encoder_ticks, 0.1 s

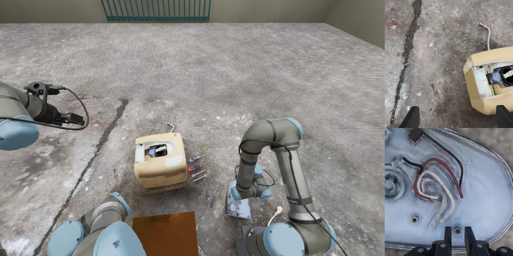R joints -79 -152 -137 18 89 -86, 366 -454 29, 0 0 -100, 99 12 0, 19. L joints -45 -54 -111 -86 71 40, 375 447 706, 46 -2 -89, 2 -100 4, 87. Camera -57 -34 1191, 66 -2 -75, 0 -100 3
1152,322,489,2251,3057,1069,19,1533,1430,786,1073,2860,2503,87

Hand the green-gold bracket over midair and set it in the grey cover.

1152,347,478,2238,3057,1069,46,1533,1430,786,1073,2860,2503,88
